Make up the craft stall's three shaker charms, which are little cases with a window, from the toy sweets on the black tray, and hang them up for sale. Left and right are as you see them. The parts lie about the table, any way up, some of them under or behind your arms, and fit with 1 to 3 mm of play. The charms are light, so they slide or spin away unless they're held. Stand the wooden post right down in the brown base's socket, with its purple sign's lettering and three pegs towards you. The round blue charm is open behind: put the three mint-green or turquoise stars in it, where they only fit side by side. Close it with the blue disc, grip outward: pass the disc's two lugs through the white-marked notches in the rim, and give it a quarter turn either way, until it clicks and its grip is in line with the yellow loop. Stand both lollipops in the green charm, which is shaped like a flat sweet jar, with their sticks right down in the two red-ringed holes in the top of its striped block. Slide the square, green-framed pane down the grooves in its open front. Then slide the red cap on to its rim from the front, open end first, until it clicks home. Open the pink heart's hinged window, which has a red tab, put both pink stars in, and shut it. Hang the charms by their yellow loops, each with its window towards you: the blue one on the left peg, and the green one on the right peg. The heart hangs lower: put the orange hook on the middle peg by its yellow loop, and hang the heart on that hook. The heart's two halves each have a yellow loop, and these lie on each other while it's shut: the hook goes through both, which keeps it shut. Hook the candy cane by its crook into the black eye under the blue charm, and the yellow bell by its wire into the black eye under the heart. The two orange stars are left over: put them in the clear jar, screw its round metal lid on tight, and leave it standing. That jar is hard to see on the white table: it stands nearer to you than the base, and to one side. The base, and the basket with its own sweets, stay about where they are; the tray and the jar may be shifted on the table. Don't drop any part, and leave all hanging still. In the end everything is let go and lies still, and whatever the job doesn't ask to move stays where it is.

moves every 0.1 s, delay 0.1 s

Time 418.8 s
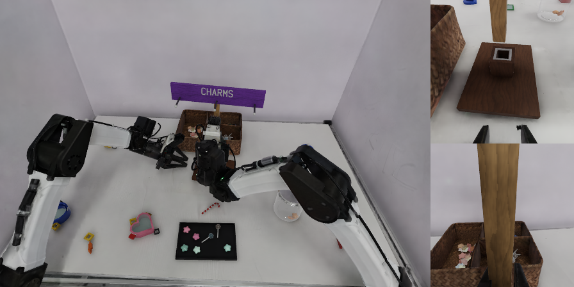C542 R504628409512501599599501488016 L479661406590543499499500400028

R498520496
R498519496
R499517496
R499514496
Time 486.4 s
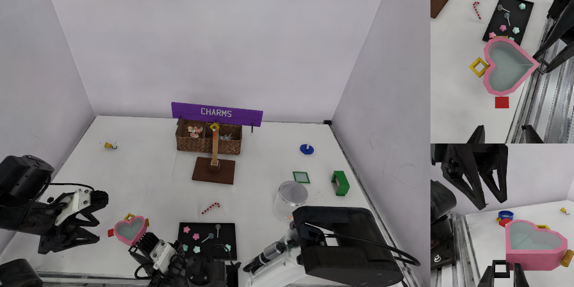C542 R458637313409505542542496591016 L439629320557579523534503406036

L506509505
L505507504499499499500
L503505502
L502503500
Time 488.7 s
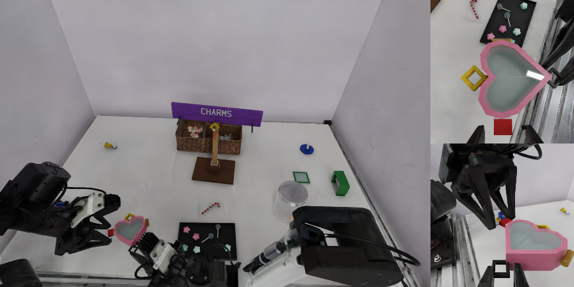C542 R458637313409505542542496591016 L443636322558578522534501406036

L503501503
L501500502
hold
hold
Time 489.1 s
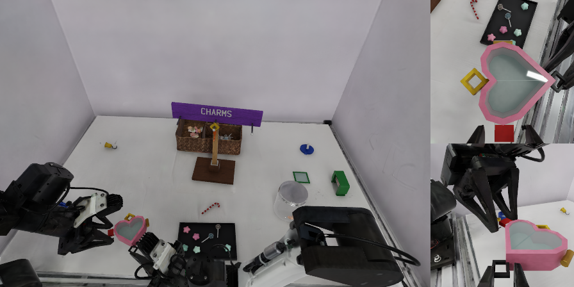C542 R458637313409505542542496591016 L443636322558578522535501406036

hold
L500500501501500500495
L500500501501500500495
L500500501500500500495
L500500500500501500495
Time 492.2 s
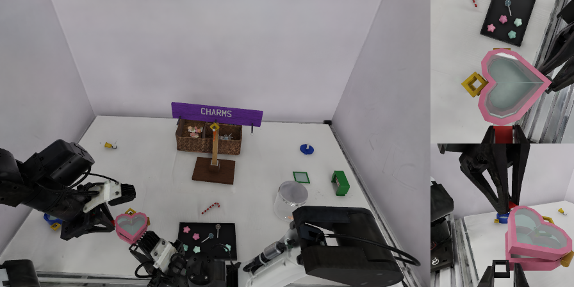C542 R459637314410504544544496590016 L446627324540590516533502406016

R499503498 L538462512500499494500
R499501497 L540466512500499494500
R499498498 L532473508501499493500
R499496497 L530477507500499494500
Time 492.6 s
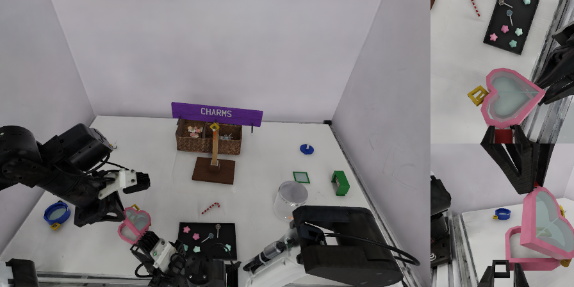C542 R459639314410507544544495590016 L454621327537592515533502406017

R499495497 L527481506500499495500
R499494498 L530480507500499496500
R499495498 L526483506500499495500
R499494498 L522485505500499495500
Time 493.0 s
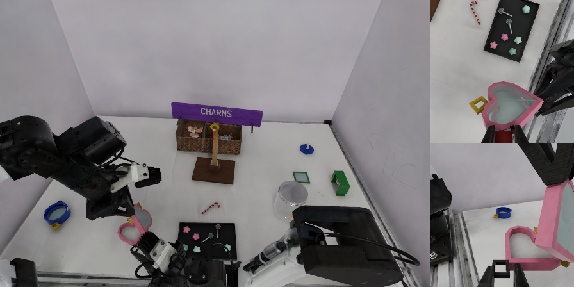C542 R459639314410507543543495590016 L458619328536592515533502406017

R500494499 L519488504500499496500
R500494499 L520488505500499496500
R500495499 L521489505500499497500
R499494499 L522489505501499496500
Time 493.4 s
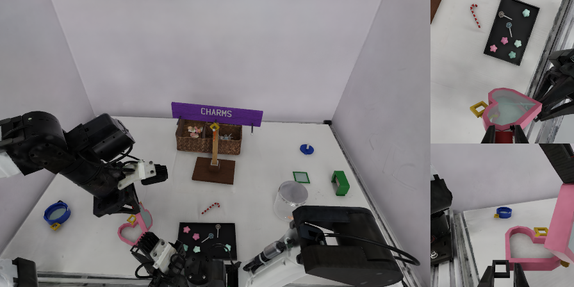C542 R459639314410507543543496590016 L460619329534593514534501406017

R499494499 L521489505501499496500
R499494499 L519489505501499495500
R499494499 L518489504501500495500
R499494499 L516490504501500494500
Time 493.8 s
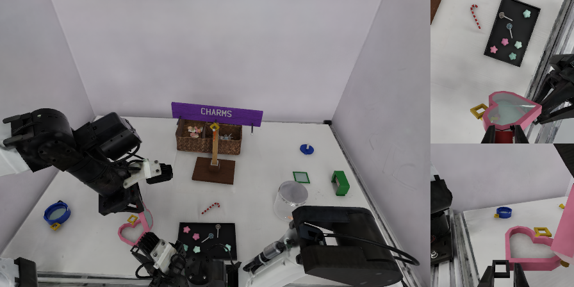C542 R459639314410507543543496590016 L462618330533593514534502406017

R499495499 L515491503501500495500
R499496499 L513492503500499495500
R499496499 L512492503500499496500
R499497500 L511494502500499496500
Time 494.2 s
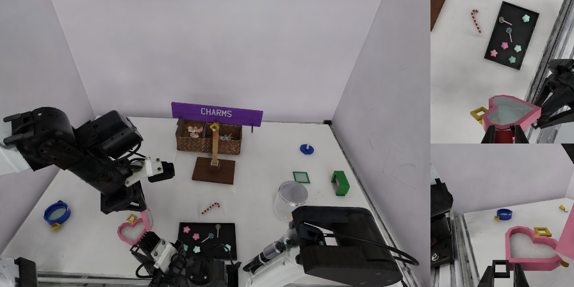C542 R459638314410505543543497590016 L464617330535593514534502406017

L507496501
hold
R500503502 L497500500
R501503502 L495501500
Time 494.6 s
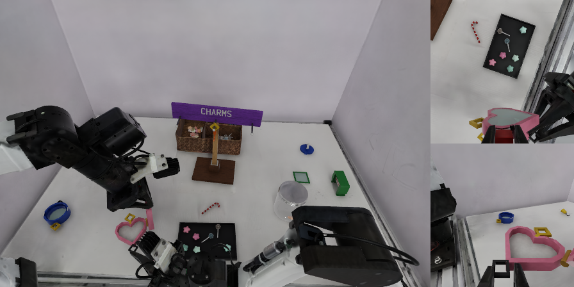C542 R458637313409503542542497591016 L467616331539591515534500406016

R501504502 L495501500
R501504502 L495501500
R501504502 L495501499
R501504502 L496501499
R501504502 L496501498
R501504502 L496501499
R500503501 L496501498
R501503501 L496501499500501502514
R501503501 L497500498500501501512
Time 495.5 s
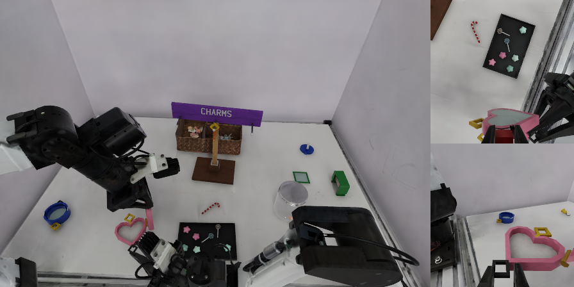C542 R458637313409504542541496591016 L467616331538591515534501406020

R501503502 L498500499500501501508
R502503504
R502503504
R502503504
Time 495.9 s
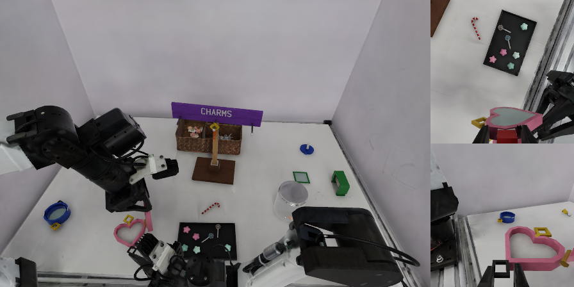C542 R458637312409504541541496591016 L466616331537592514535501406028

R502502504
R502502503
R501502502
R501502501 L501498500
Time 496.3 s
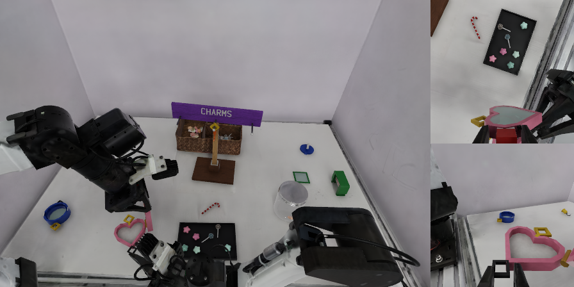C542 R458637313409504542542496591016 L466617330537592514534501406028

R501502501 L501498501
L502498501
R501502500 L502498501
L502499500
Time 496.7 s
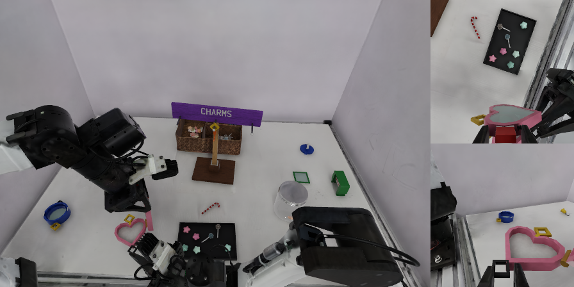C542 R458637313409504542542496591016 L466616330537592514534501406028

R500502499
R500502499
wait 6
L499491499
L497481498
L511481500499498501500
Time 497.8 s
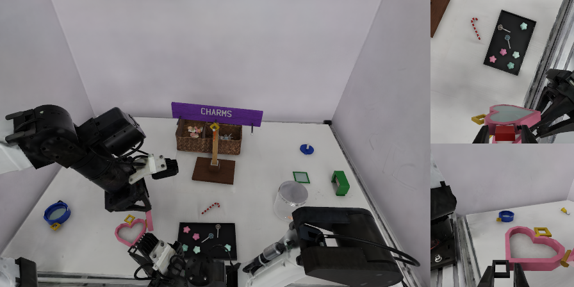C542 R458637313409505542542496591016 L466614331538591515534502406028

L525487501497498504500
L523500500496498506500
L526512500495497508500
L525514501496495509500
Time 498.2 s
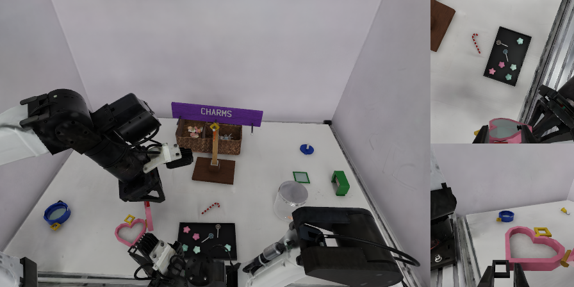C542 R458637313409505542542496591016 L475612332537592513533500406028

L528510503497494507500
L531517504496494508500
L527524505496493510500
L524523505496493510500
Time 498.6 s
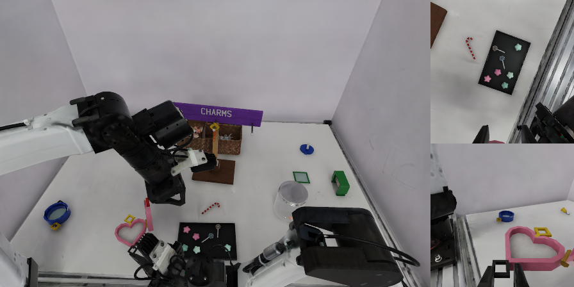C542 R458637313409505542542496591016 L487616334531594511536499407028

L522528504496493510500
L519532504495493511500
L516531503496493511500
L511536504495493511500
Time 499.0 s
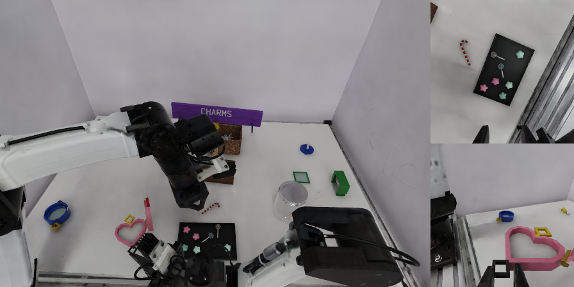C542 R458637313409505542542496591016 L496626337522597508541498409028

L506539504495493512500
L501537505496493511500
L497539505496493511500
L492539505497493510500
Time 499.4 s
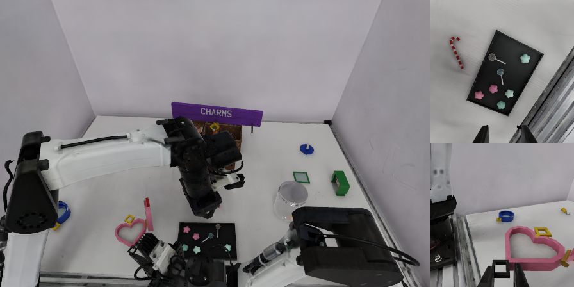C542 R458637313409505542542496591016 L498638338512599504545498411028

L490537505497494509500
L490530503498495508500
L484530502498495508500
L481528501498496507500
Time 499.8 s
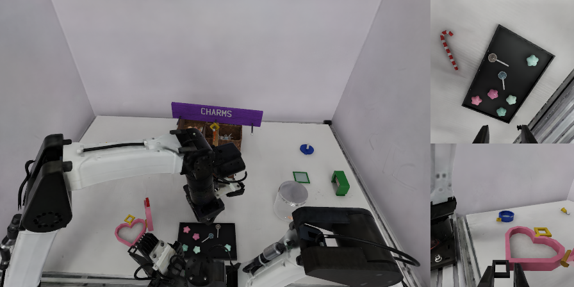C542 R458637313409505542542496591016 L499645339509600503547498412028

L478526500498496507500
L480520501499496506500
L484513502499497504500
L485510501500497503500
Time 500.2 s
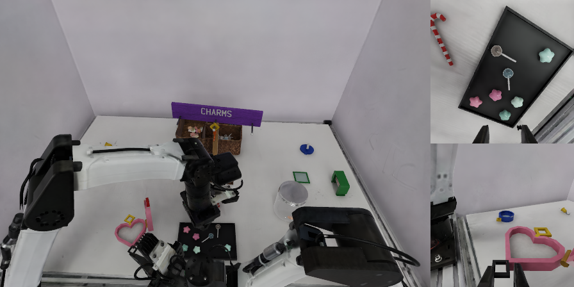C542 R458637313409505542542496591016 L495652339504600501549499413028

L485509500500497503500
L484509499500497504500
L484506500500498503500
L485503500500497503500
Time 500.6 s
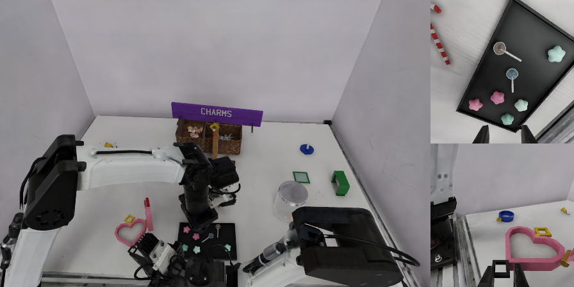C542 R458637313409505542542496591016 L494656339503600500549499413028

L486501500500498503500
L488498500500498502500
L489497499
L488497499500498502500
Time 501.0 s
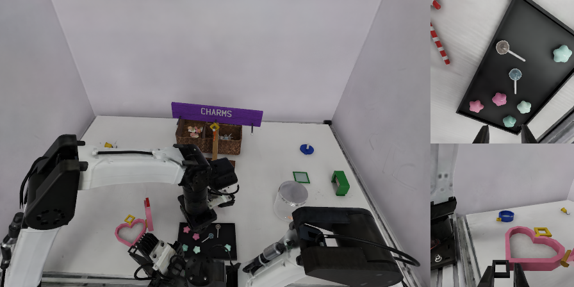C542 R458637313409505542542496591016 L493657339502600500550499413028

L488497498500498503500
L489496499
L493494500
L495494499
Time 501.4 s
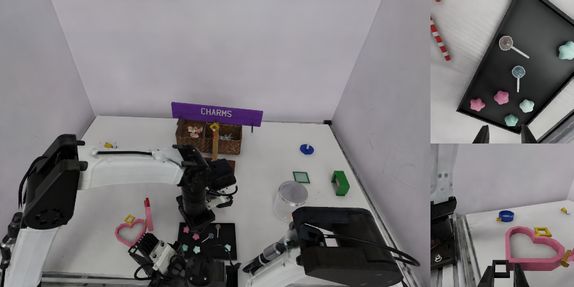C542 R458637313409505542542496591016 L491657339502600500551499414028

L496497499
L496501498
L497503498
L498503499
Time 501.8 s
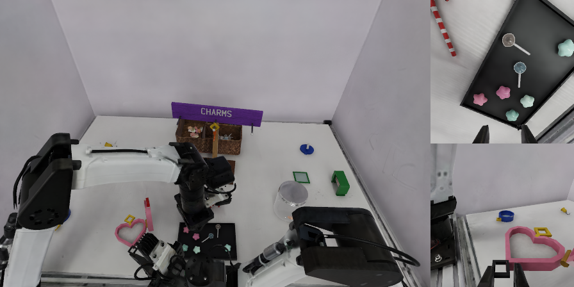C542 R458637313409505542542496591016 L491655339501600501551500414028

L500502499
hold
hold
L501502500
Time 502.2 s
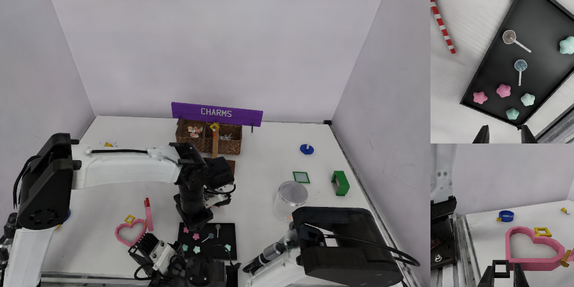C542 R458637313409505542542496591016 L490656339501600500551500414028

L501502500
L501502500
L501502500
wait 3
L501512501
L501522501500499500500
L501522501
L502525502
L504525503
L504524503
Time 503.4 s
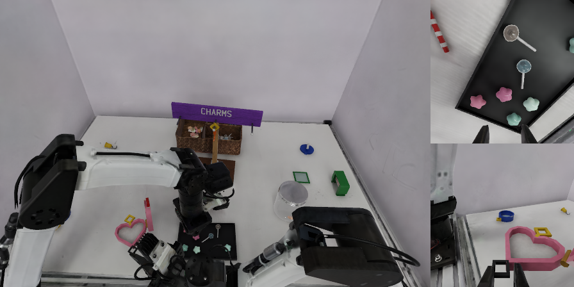C542 R458637313409505542542496591016 L489660339500600500552500414028

L503524503
L504521503
L503519503
L502515502
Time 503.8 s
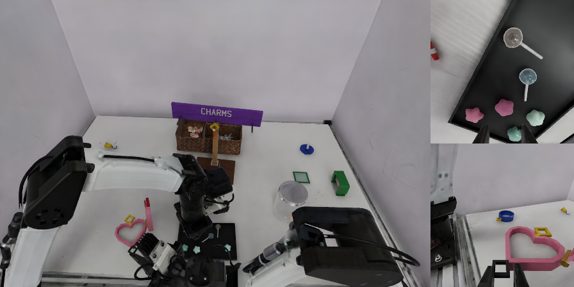C542 R458637313409505542542496591016 L490665339500600500552500414028

L501515502
L501515502
L501517502
L501517501
